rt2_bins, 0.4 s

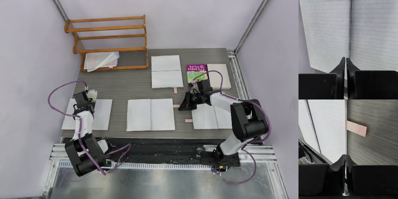R 273 -100 50, 17 69 -71, 6 -72 -69, 0. L 216 458 68, 49 38 -79, 5 -91 -41, 0. Camera -154 23 949, 47 7 -88, 6 -100 -5

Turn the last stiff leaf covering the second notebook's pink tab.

0 122 129 104 122 132 127 255 128 128 128 128 128 128 255
